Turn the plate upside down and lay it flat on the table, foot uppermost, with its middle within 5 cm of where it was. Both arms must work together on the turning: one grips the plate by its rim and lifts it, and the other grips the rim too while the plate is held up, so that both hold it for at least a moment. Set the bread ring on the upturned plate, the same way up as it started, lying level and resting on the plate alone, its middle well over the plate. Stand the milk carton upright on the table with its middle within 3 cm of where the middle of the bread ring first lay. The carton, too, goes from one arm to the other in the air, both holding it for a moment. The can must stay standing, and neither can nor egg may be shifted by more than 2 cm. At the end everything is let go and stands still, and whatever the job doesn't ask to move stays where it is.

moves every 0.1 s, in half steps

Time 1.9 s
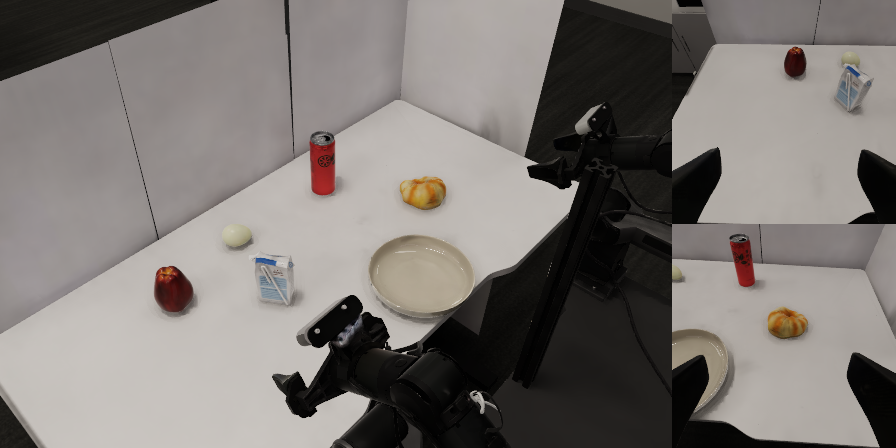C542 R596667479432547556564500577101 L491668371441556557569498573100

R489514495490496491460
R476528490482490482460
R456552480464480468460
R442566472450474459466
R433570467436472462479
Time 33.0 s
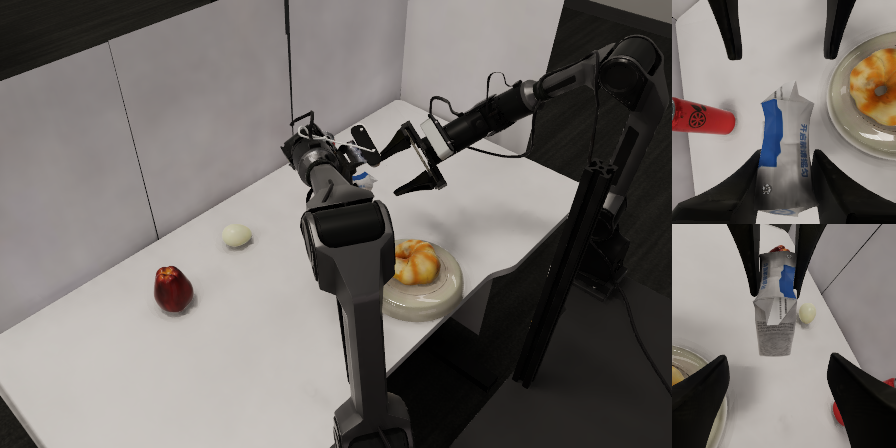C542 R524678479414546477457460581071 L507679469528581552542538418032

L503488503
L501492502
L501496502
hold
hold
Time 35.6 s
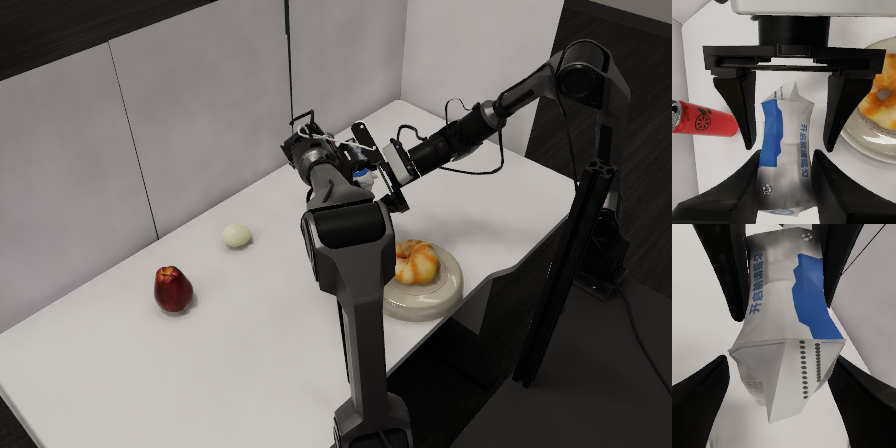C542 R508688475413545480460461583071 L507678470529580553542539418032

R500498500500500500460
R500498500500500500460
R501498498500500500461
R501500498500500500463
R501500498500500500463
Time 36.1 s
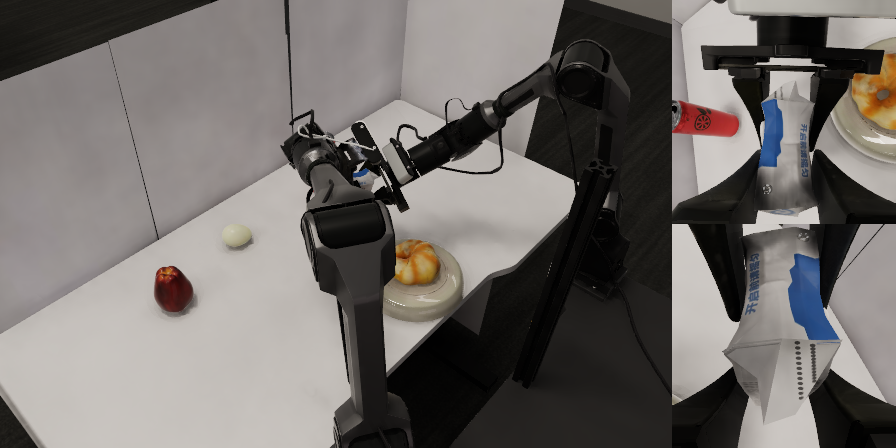C542 R507688475413545480461461583038 L507678470529580553542539418032

R500500500500500500463
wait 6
L498500499500500500540
L500500500500500500540
L500500500500500500537
L501500498500500500518
hold
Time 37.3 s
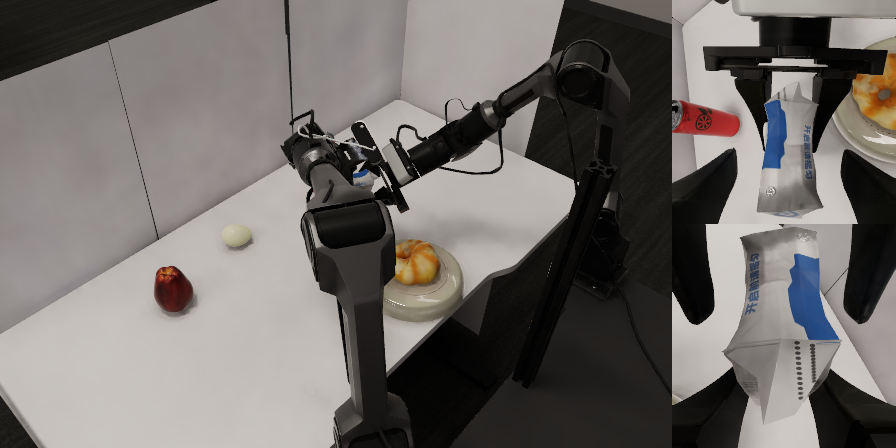C542 R507688474413545480460461583038 L507678470529580553542540418075

hold
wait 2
L495488488
L491476481
R505504512496508501490 L483458461
R509508524490514499490 L478448443
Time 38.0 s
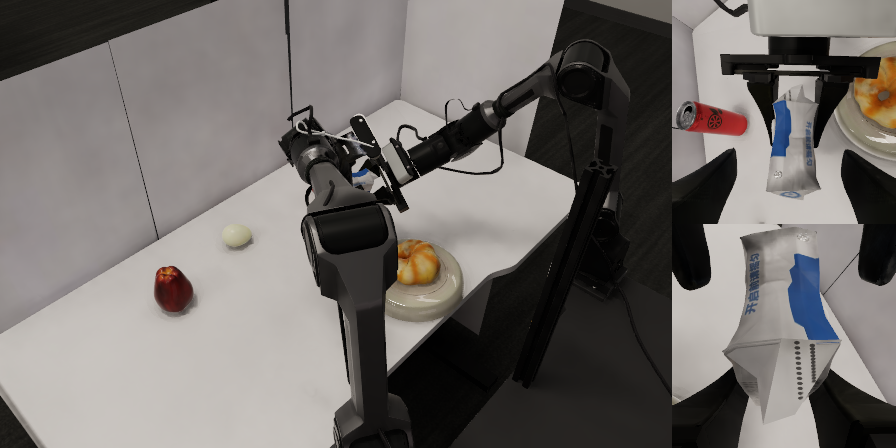C542 R507688475413545481462462584038 L505671467528578556542542420075

R525522554480534498490 L482452423
R540534581470550497490 L485466412494500500500
R556544603465562498490 L496488403492502500500
R566544612465568500490 L502502398492502500500
R579548612468570501490 L505512416494502500500
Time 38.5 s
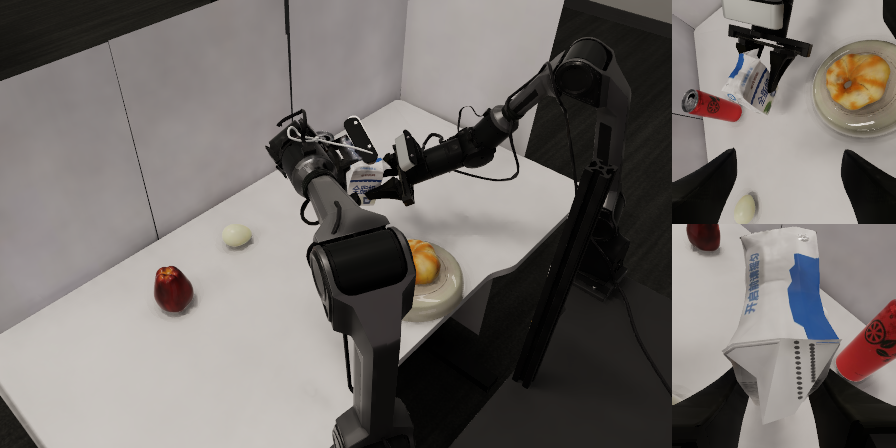C542 R517695493411546506497481598038 L503663450527579555542542420075

R587550611470572501490 L506514439
R597554605473572498490 L506512466
R605554601476572497490 L503510482
R613556589480568496490 L501510490
R616556579483566495490 L500510494
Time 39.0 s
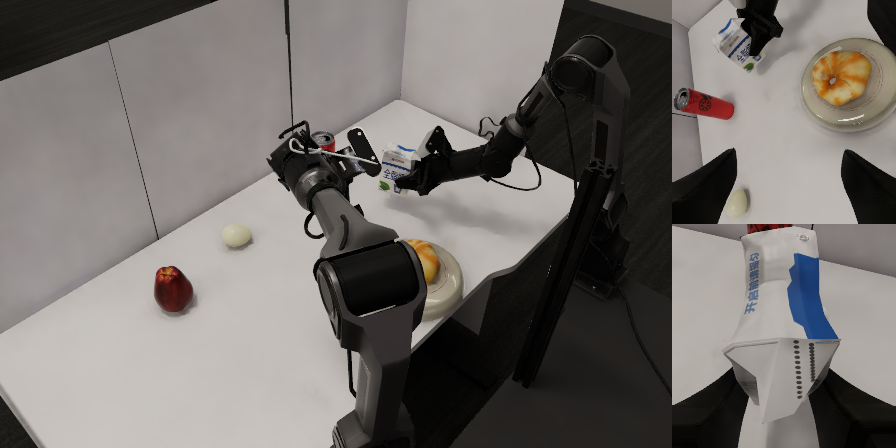C542 R538706513425553540547498588038 L504664445528579555541542419075

R602560563489554495490 L500510494
R585562549491544495490 L500508494
R556558530497526497490 L501506496
R531552514499514498490 L501504496
R515536505
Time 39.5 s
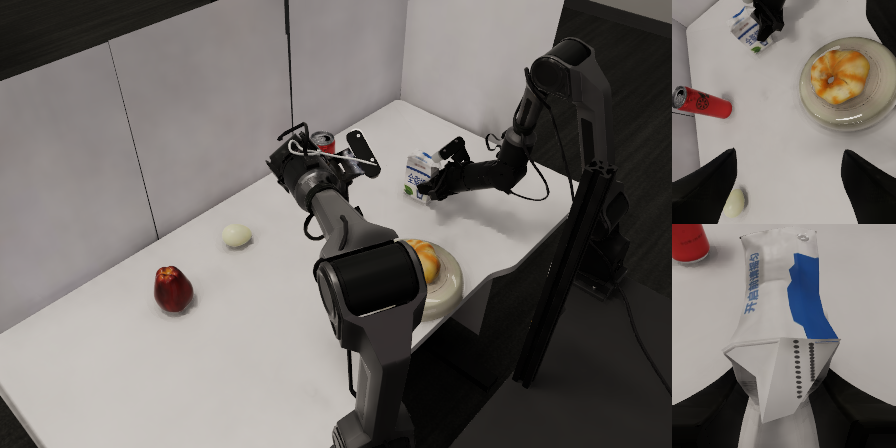C542 R551716521439558554566501575038 L504665444528579555542541419075

R508524502
R506514500
R507512498
R507512496
R509514497
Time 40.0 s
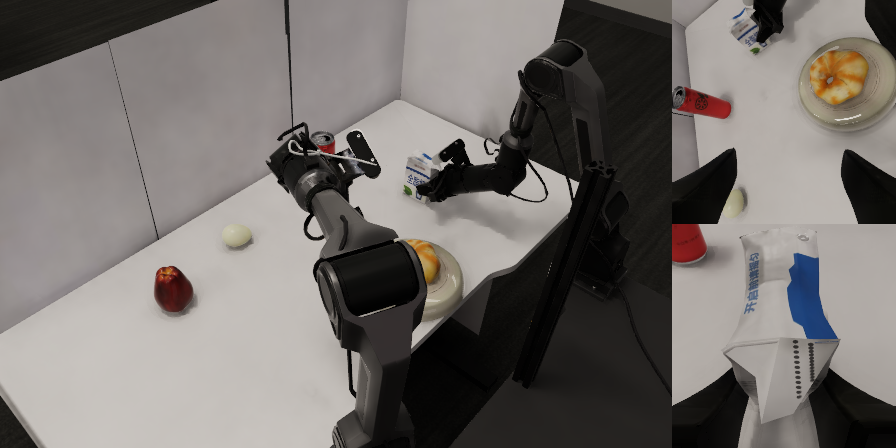C542 R551718521438556555567501574038 L504665444528579554542541419075

R509514497
R507512496
R507512496
R507512496
R507512496
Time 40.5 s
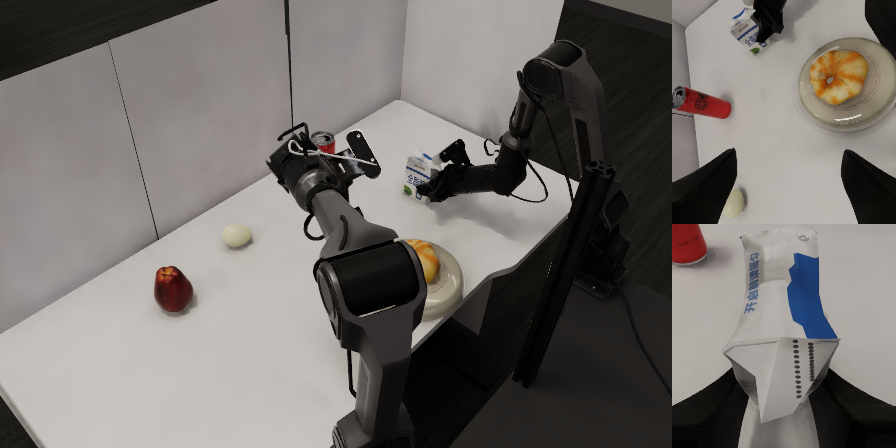C542 R551718521438555555567501574038 L504665444528579554542541419075

R507510496
R507510498
R505508497
R504508499
R504508499
R504506499
R504506499
R502504499
R502504501
R502504501
R502504501
R502504499
R504504499
R502504499
R502504501
R502504501
R502504499
R502504499500500500539
R502504499500500500539
R500500500500500500532
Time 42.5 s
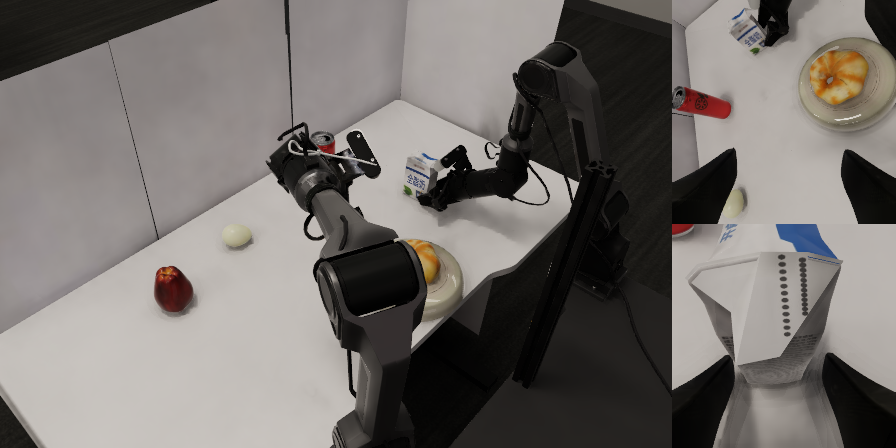C542 R554723520442561553567500574069 L504665444528579554542541419076

R486476504506498508512
R481470509509498511500
R483472507507498511500
R483474507508500509500
R494476498505500506500
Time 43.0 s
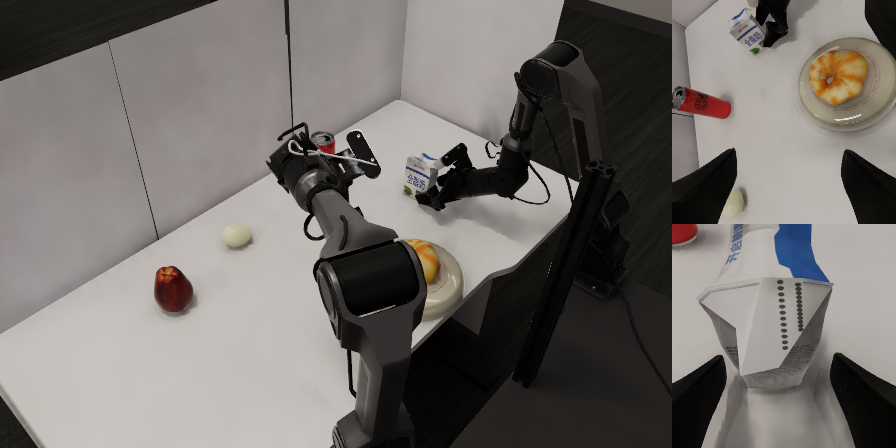C542 R553721521440559554567500574075 L504665444528579554542541419076

R505478491
R524472476
R544466459
R550452453
R553444451
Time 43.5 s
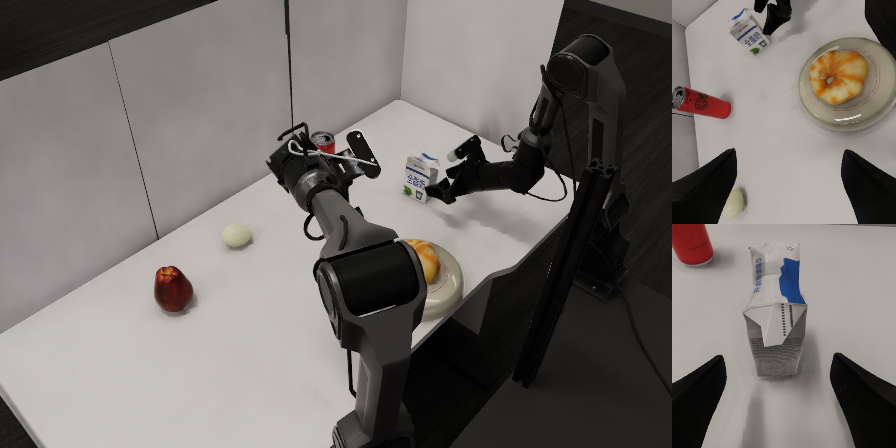C542 R558710516438555556567500574075 L504665444528579554542541419076

R547434456
R543430461495500494500
R532446470494500494500
R526468477494500494500
R518492482494500494500
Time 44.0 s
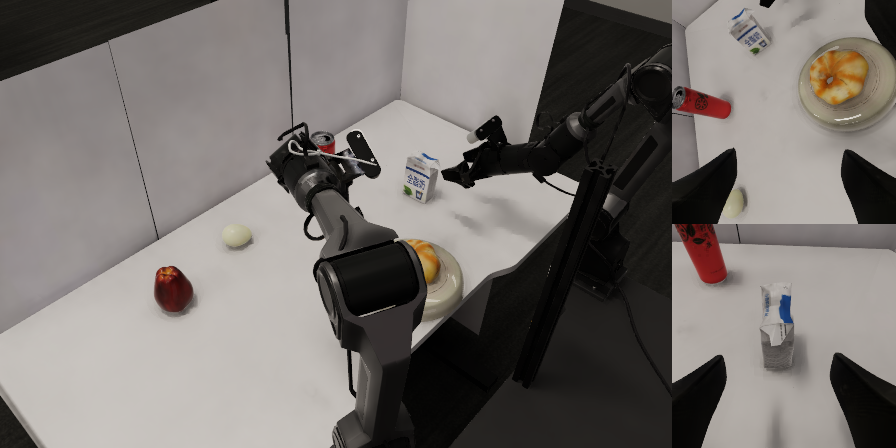C542 R564696511438554557567500574075 L504665444528579554542541419076

R510504488494500494500
R506510494495500494500
R506510495
R503508497
R503508497
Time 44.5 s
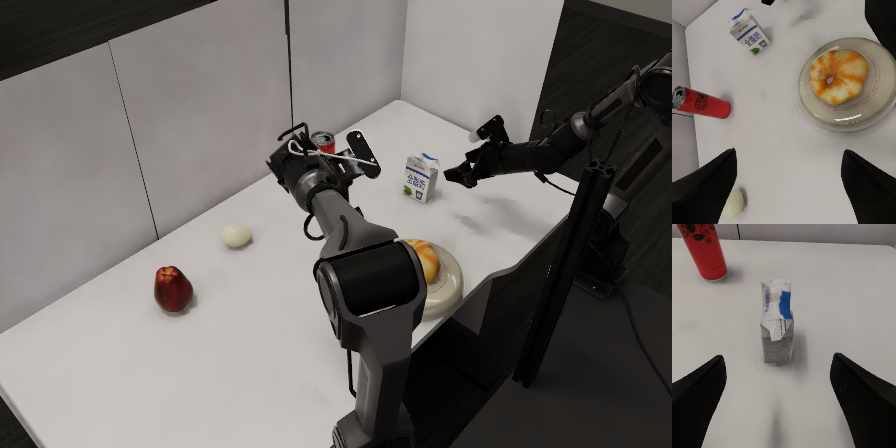C542 R565695510439556556568500574075 L504665444528579554542541419076

R503506497
R502504499
hold
hold
hold
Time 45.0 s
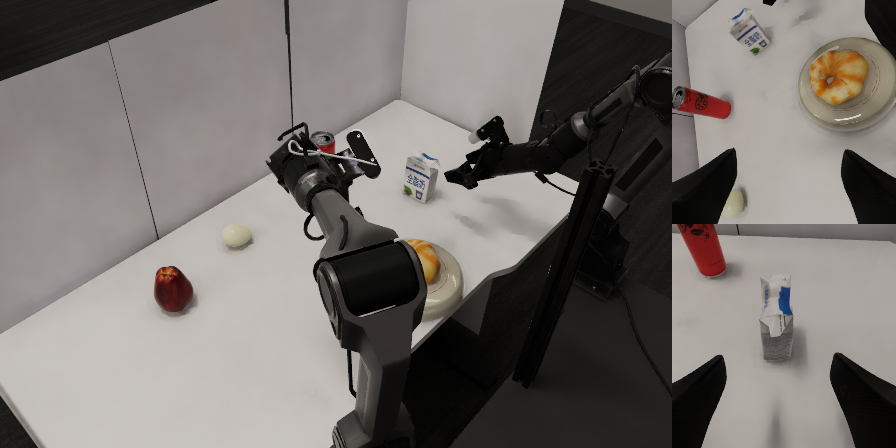C542 R565696509439557556568500574075 L504665444528579554542541419076

hold
hold
hold
hold
hold
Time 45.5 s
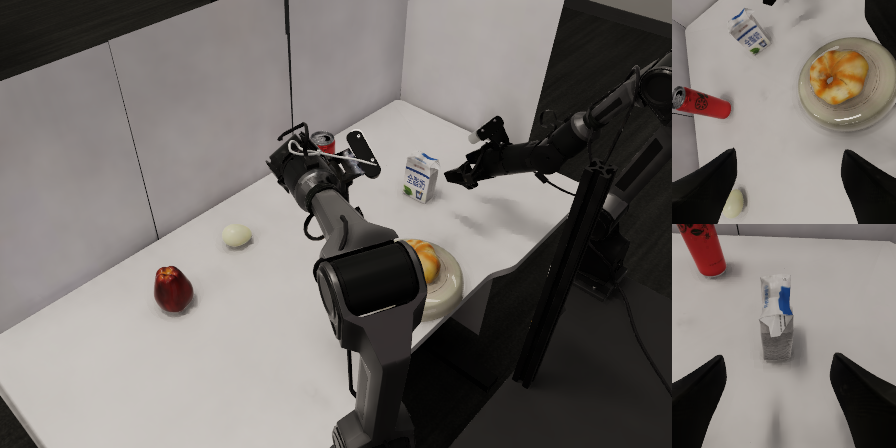C542 R565696509439557556568500574075 L504665444528579554542541419076

hold
hold
hold
hold
hold
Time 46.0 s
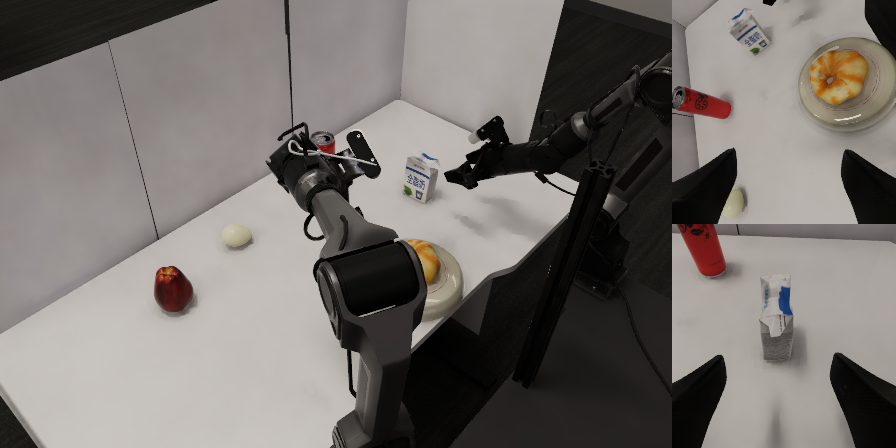C542 R565696509439557556568500574075 L504665444528579554542541419076

done
